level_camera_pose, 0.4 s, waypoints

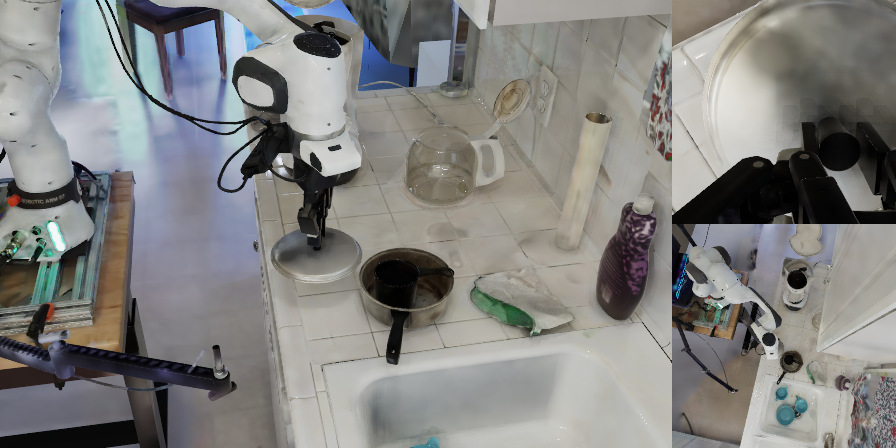R -34 745 996, -2 100 0, 26 0 97, 22. Camera 870, 0 59 81, 100 0 0
R492686499498600500526500597022

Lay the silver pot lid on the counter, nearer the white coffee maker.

R493688520500600501526500597000
